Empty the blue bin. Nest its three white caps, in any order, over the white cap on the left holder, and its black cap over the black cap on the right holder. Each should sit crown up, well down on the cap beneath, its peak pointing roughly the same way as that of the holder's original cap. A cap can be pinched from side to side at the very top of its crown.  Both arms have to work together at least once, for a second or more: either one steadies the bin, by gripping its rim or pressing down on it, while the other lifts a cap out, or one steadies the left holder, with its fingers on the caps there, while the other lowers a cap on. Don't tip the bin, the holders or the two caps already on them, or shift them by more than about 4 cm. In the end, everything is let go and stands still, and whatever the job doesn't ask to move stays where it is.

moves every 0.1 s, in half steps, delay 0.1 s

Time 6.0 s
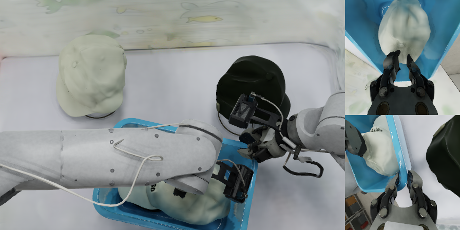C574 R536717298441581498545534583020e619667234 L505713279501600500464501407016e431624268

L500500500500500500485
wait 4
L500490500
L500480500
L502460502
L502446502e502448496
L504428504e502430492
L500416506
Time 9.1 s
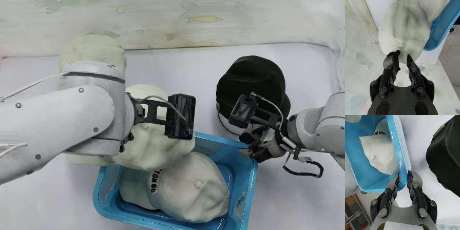C574 R536717298441581498545534583020e619667234 L478669298506597521491522403016e405591247

hold
L490500508504496500490
L477500517506492498490
L450500534514486495490
L432500547520480493490
L422502550520476495490
L422504550520476495490
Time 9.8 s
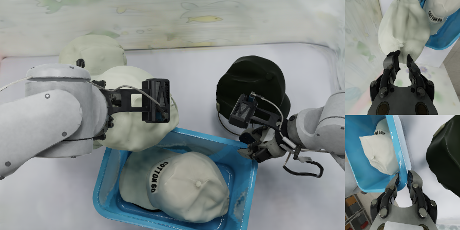C574 R536717298441581498545534583020e619667234 L465669307506593536506535407016e397595242

L426512551516478491490
L432520549511482488490e455546476
L430532551505484482490e459552480
L431540553501486476490
L431548553495488472490
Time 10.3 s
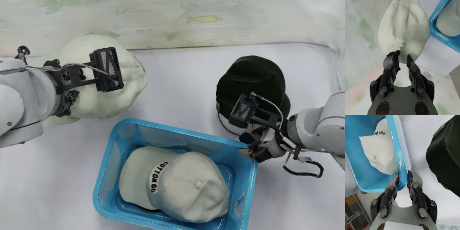C574 R536717298441581498545534583020e619667234 L447673321512588546525542413016e388604236

L433554553489492467490
L440554547487498467490
L444552541487500469490
L454550534487504469490
L462546532487506471490
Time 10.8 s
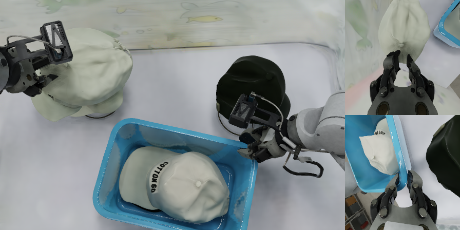C574 R536717298441581498545534583020e619667234 L435685332539585536533524409016e385613237

L475540527491506478490
L483532525493506482490
L495532520495506486490
L501532520496502492490
L511530513
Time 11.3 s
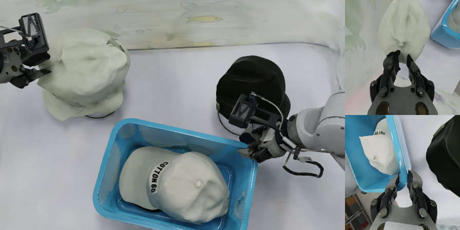C574 R536717298441581498545534583020e619667234 L431694337553580528531513406016e389620244

L518526509
L518520507
L514516507
L508508504
L504504502
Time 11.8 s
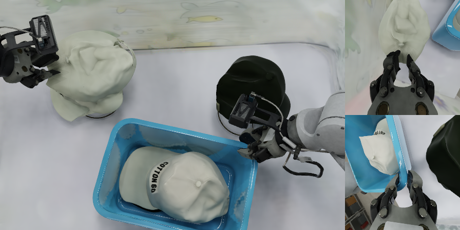C574 R536717298441581498545534583020e619667234 L434699339553580528531513406016e391623247

hold
hold
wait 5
L502498498500500500529
L502498498500500500529
L500498500502500500523
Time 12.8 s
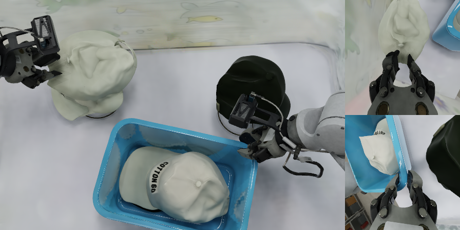C574 R536717298441581498545534583020e619667234 L435699339554579528531513406040e392623247

L496498502502500500506
hold
hold
hold
L492490496
L484478493
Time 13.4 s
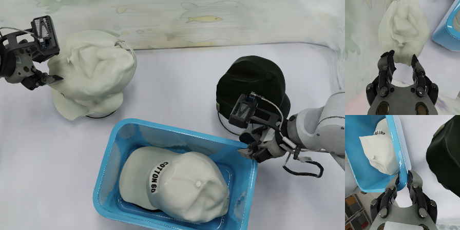C574 R536717298441581498545534583020e619667234 L434698338554579528531513406043e391622246

L501476478500502504500
L522480463498506508500
L542488450495510512500
L548492450497512514500
L563498443495516514500
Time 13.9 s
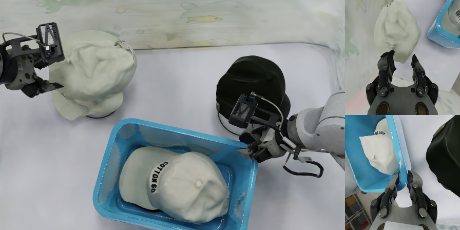C574 R536717298441581498545534583020e619667234 L441694328547585523523514404043e389617243

L567502441495518516500
L579506436493522518500
L587508432493522518500
L593510428493524520500
L594512426493526522500
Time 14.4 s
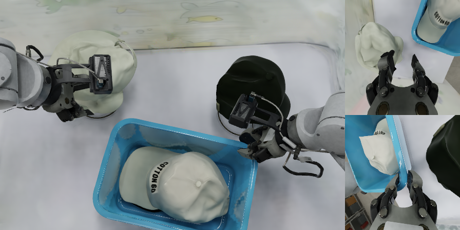C574 R536717298441581498545534583020e619667234 L461695312535593511504511401043e395611247

L598512426495526522500
L596512426495526522500
L596512424495526522500
L596512426497524522500
L598510426499524522500
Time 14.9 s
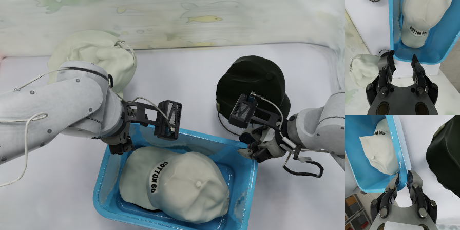C574 R536717298441581498545534583020e619667234 L483698296519598503484506401043e410606256

L596510426499526522500
L587510432499524520500e598502537
L581508440499520520500e593510528
L560508457499514512500
L541506470500510506500
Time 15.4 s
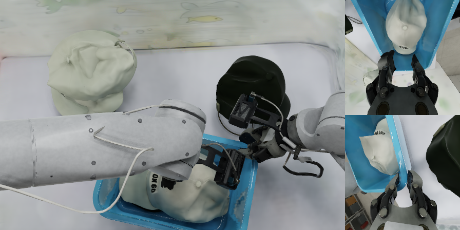C574 R536717298441581498545534583020e619667234 L503700281502600501466501406043e430604264

L517504489
L508502494
hold
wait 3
L500516498
L500528498
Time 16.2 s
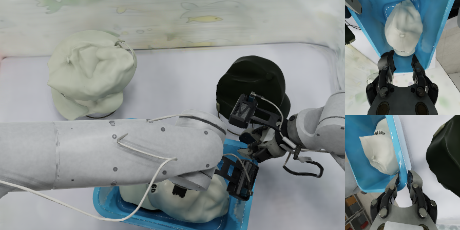C574 R536717298441581498545534583020e619667234 L505701279501600501464501407043e435605265

L498548498
L498562500
L496558498
L496548498
L498536500
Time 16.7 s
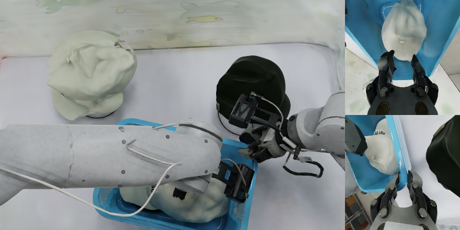C574 R536717298441581498545534583020e619667234 L505713279501600501464501407043e437611267

L498528498e500528506
L498516500500500500460e498520504
L502506498500500500460
L500500502500500500470
L500500502500500500485
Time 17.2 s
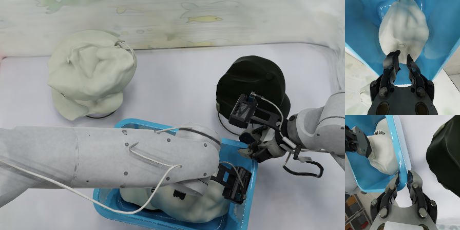C574 R536717298441581498545534583020e619667234 L505717279501600500464501407016e437615268

L500500502500500500485
L500500502500500500485
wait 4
L500490500
L500478500
L500454500
L502438500
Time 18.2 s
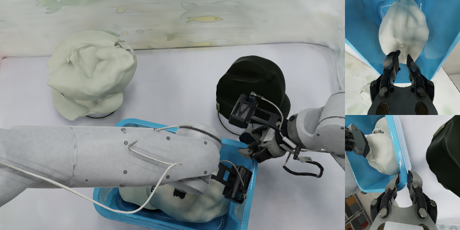C574 R536717298441581498545534583020e619667234 L505713279500600500464500407016e436612267

L502416504
L502402504
L504402506e479458485
L504410504e483462483
L502424500
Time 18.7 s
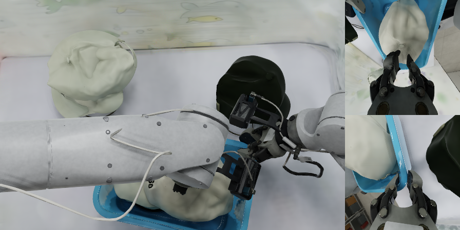C574 R536717298441581498545534583020e619667234 L505691279500600499464500407016e433602264

L502430502
L492442506502498500490
L485448511502494498490
L469454521504490498490e473458471
L459456526508488496490e466454466
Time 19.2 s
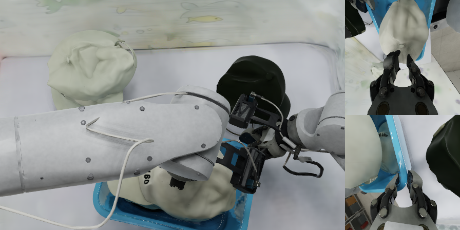C574 R536717298441581498545534583020e619667234 L502677281502600500468501405016e427595259

L440462537514484497490
L432468543516482495490
L424474547518480495490
L422478546520478495490
L438486535514484495490
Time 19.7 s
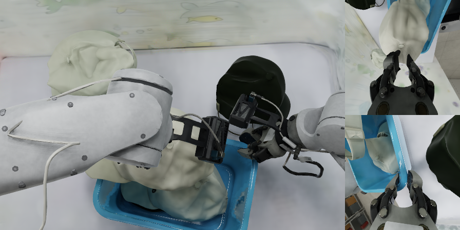C574 R536717298441581498545534583020e619667234 L485669292505599516484516403016e415589252

L459492524510490496490
L479496511506494500490
L494498502
hold
hold
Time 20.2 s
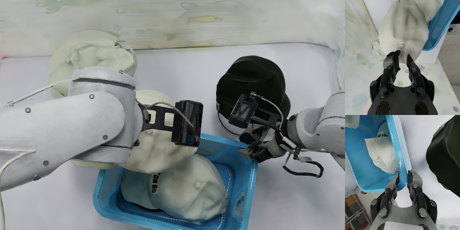C574 R536717298441581498545534583020e619667234 L480668295505598521490521403016e407590247

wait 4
L486498507504496498490
L473498517506492496490
L446496536514484497490
L428494549522478497490
L417496554524476495490
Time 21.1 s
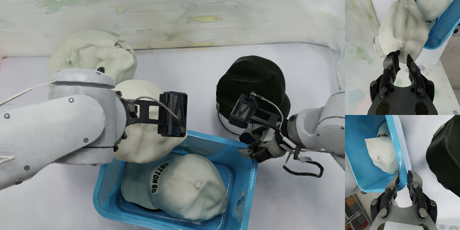C574 R536717298441581498545534583020e619667234 L470667301504595531500531405016e401592244

L417496552524476495490
L422504550518478493490
L430510551512482491490
L427524555505484484490
L425534559501484480490
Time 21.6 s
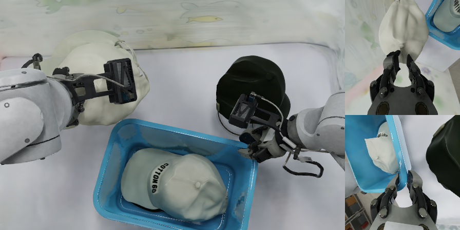C574 R536717298441581498545534583020e619667234 L450669317506589546521544413016e389600236

L423544561495486472490
L427548559492492466490e468562489
L431552553488496465490e478558497
L442552545486500465490
L450546540488504465490
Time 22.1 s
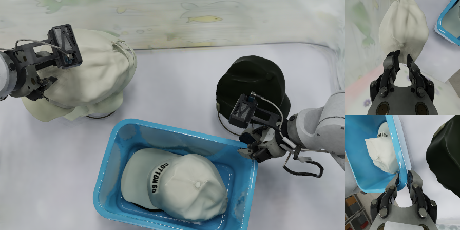C574 R536717298441581498545534583020e619667234 L436680329530587538532528410016e384610235

L454544534489506467490
L467540528491506474490
L477536523493506478490
L489532520495506484490
L495532518496504490490
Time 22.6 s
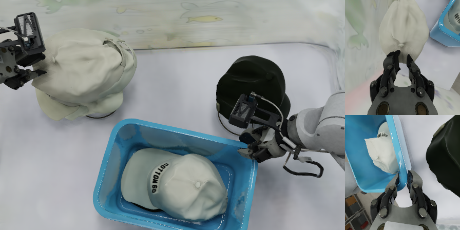C574 R536717298441581498545534583020e619667234 L429689335552580529531514406016e387618241

L507528514
L516528511
L516522507
L512518505e511494513
L506508504e508492508
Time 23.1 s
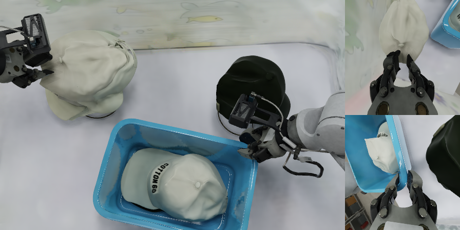C574 R536717298441581498545534583020e619667234 L432695338554579528530513406016e390621245

hold
hold
hold
L500500500500498500529
L500500500500498500529
L500500500500500500523
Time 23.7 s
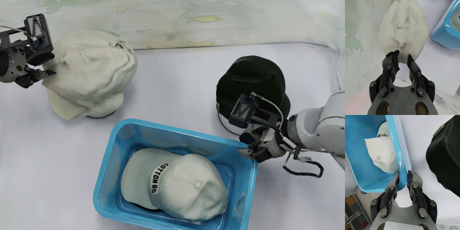C574 R536717298441581498545534583020e619667234 L432695338554579528531513406037e390621246

L498500500500500500506
hold
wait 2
L492490496
L484478491
L501474476500502504500
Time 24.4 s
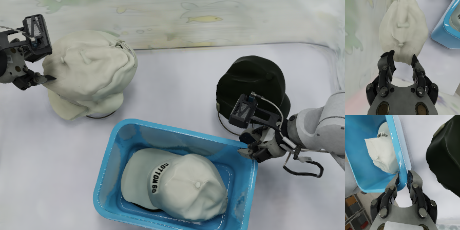C574 R536717298441581498545534583020e619667234 L430694337554580528530513406043e389619244

L520478463500504510500
L544486452497510512500
L552490448497512514500
L565500443497516516500
L571504441495518516500
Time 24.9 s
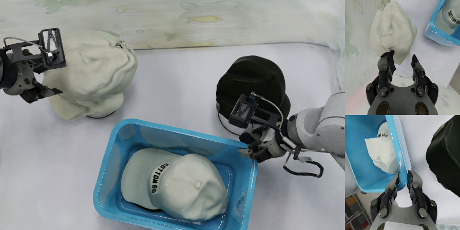C574 R536717298441581498545534583020e619667234 L440691325545586523522515404043e388614241

L583510438493520516500
L589514436493522518500
L595518430493526520500
L597520430493526522500
L599520431493526522500
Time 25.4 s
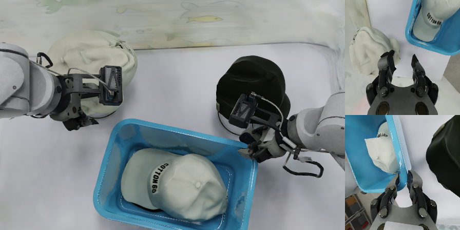C574 R536717298441581498545534583020e619667234 L465696308531595509499510401043e397608248

L599520429495526522500
L597520428497526522500
L599520429497526522500
L599518431497524522500
L601518431497524522500e600506547
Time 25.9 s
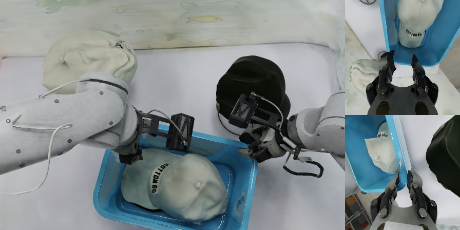C574 R536717298441581498545534583020e619667234 L489701290512599502477504403043e417604259

L591516438499522520500e596514539
L587518440499520516500
L562512459499514512500
L541508472500510506500
L518504491
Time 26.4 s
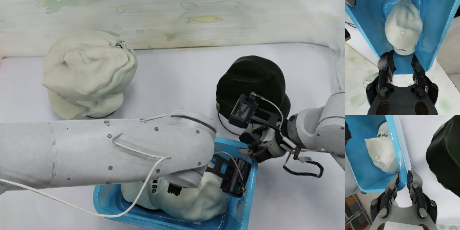C574 R536717298441581498545534583020e619667234 L505704280501600501465501406043e434605265

L508502494
hold
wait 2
L502514498
L502526498
L498548498
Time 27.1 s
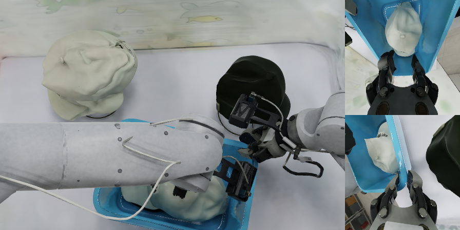C574 R536717298441581498545534583020e619667234 L506707279501600501464501407043e437607266

L498562500
L496558498
L496548498
L498536498
L498528498e500528504
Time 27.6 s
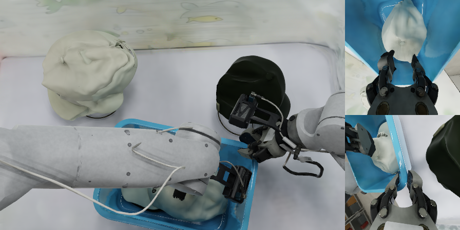C574 R536717298441581498545534583020e619667234 L505719279501600501464501407043e439614268

L498514500500502502460e498520504
L500504498500500500460
L502500502500500500470
L500500500500500500485
L500500500500500500485
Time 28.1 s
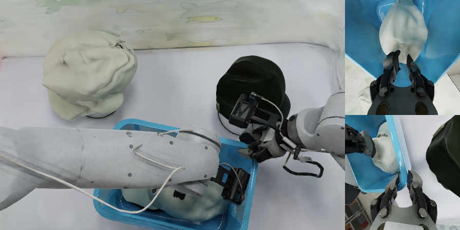C574 R536717298441581498545534583020e619667234 L505721279500600501464501407015e439616268

L500500500500500500485
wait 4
L500490500
L500480500
L500458502
L500442502
L502416504
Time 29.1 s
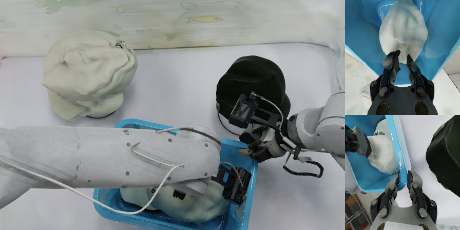C574 R536717298441581498545534583020e619667234 L505714279500600500464500407015e437612267

L502400504
L504398506e475460485
L502406504e477464485
L504418500
L502426502
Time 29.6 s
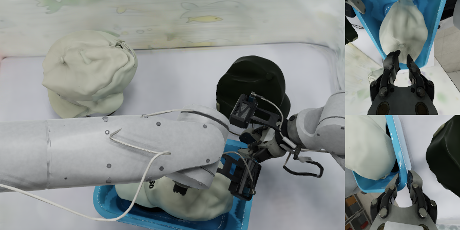C574 R536717298441581498545534583020e619667234 L505689279500600500464500407015e432601264

L498438504
L494446506
L484450509502494498490
L475450515502490498490e479454471
L459454524506488498490e468452464
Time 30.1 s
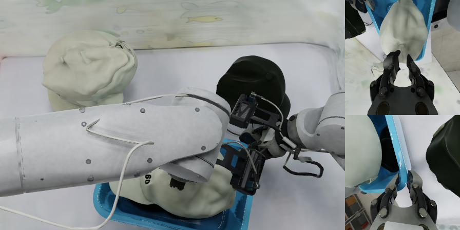C574 R536717298441581498545534583020e619667234 L502677280501600500467500406015e427595259

L444458535512484499490
L434466539514480497490
L430470541518480495490
L442480531514484497490
L459486522510490496490
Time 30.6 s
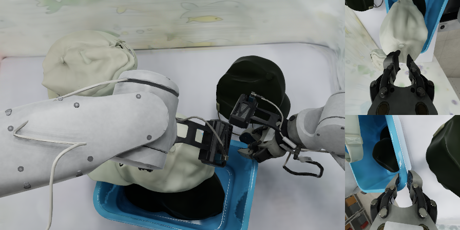C574 R536717298441581498545534583020e619667234 L487669290504599514482514403015e416588252

L480494509504496498490e487486483
L492498504e500486490
hold
hold
hold
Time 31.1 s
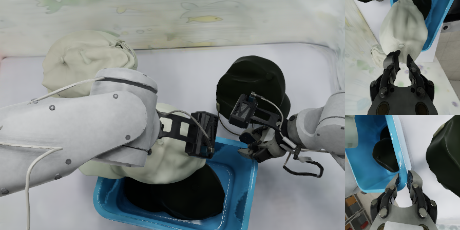C574 R536717298441581498545534583020e619667234 L485668291504599515484516403015e411587248

hold
L488498507504496500490
L475496515508492498490
L446492532516484497490
L426488545522478497490
L413486552524474497490
L411486552524474497490
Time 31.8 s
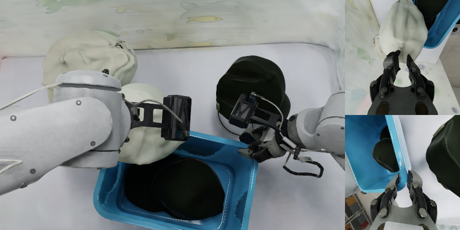C574 R536717298441581498545534583020e619667234 L471666300503595531499531405015e403589243

L416490550522476497490
L424494547520478497490
L430504545514482493490
L434512547509486488490
L429526553501486482490
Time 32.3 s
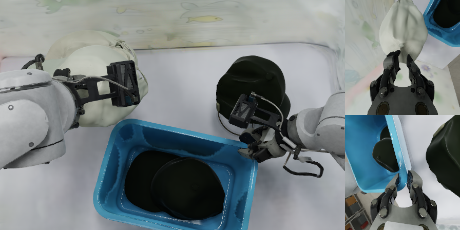C574 R536717298441581498545534583020e619667234 L452665313501589546517545412015e392595236

L425534557497488476490e459556486
L423542561493490470490e463562488
L427546561490494463490
L434548551486498463490
L440552543486502463490
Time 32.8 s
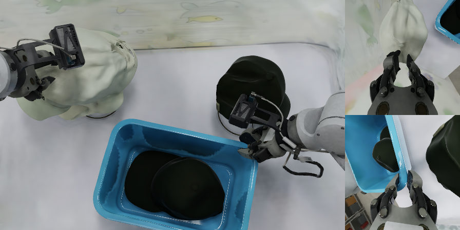C574 R536717298441581498545534583020e619667234 L436674327525589539531531410015e385607234

L452550534490504465490
L459548528491504470490
L471538523493506476490
L479534519493504480490
L491530516495504484490
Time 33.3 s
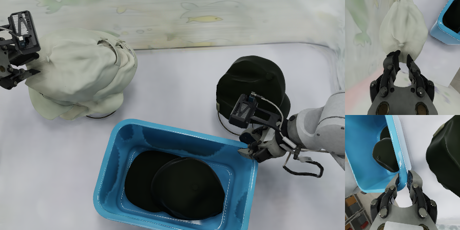C574 R536717298441581498545534583020e619667234 L427685334551581529531514406015e386615239

L497530514496504490490
L509530512
L514530509e519490521
L516524505e515492517
L510518502
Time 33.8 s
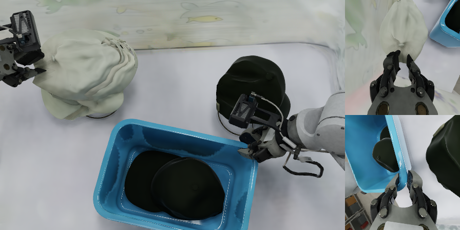C574 R536717298441581498545534583020e619667234 L429692336554579528530512405015e390616244

L506506502
L504504500
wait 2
R500502500500500498525 L502502500500500500529
R500502500500500498525 L502502500500500500529
R498500500500500500520 L502500500500500500523
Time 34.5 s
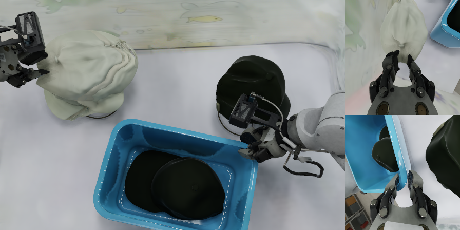C574 R537718298442582498545534583042e619667234 L430692337554579528530513405039e391616245

R496494500 L500500498500500500506
R496496500
R496496500
hold
R506488500 L490488498
R514478501 L482476493
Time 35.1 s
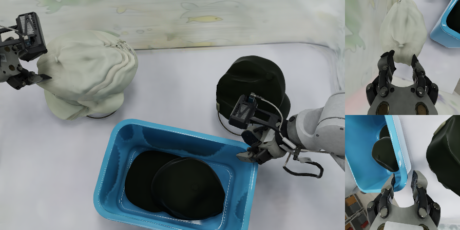C574 R536716298441581498545534583043e619666235 L430692336554579528530512405042e390614244

R520470505496496496500 L480450493498488506500
R520468507492494494500 L480432493497478512500
R498472510488488489500e482476553 L486412493497474514500
R480482507483482483500e463476574 L484410491495470514500
R458484494497484484500 L490430494497478512500
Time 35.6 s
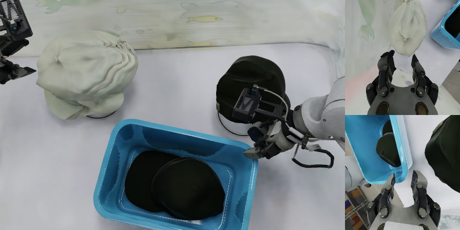C574 R537710298451586485541538583043e617662241 L424674334538586535549513414042e388606238

R439482479510488490500 L494452496498488508500
R430486459518490495500 L496480496498494504500
R426488453524494497500e506480506 L500492500
R420494446528494497500e504480508
R420498448534492496500
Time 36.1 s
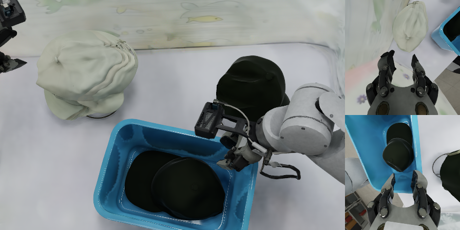C574 R519708289456590501539518590043e612662247 L423670334535587535552514416042e388601235

R416500450532492499500
R418502448528492499500
R442502461518494499500
R457500470512494501500e483494519
R481502487506498500500e495488512
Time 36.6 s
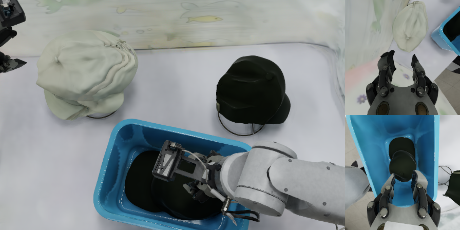C574 R504708281456588517536500593043e608663250 L423670334535587535552514416042e388601235

R494500494
hold
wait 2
R500514500
R500526500
R502548498
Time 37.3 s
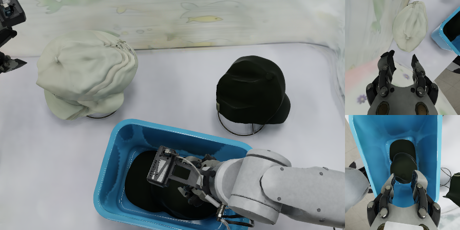C574 R504710280456588517535499594043e608663251 L423670334535587535552514416042e388601235

R502562498
R504562496
R504552496
R502536496
R502528496
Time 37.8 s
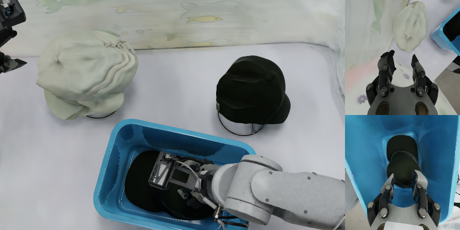C574 R504722280456588517536499593043e608666249 L423670334535587535552514416042e388601235

R500516498500498500460
R502508498500498500460
R502502500500500500470
R502502500498500500485
R502502500498500500485
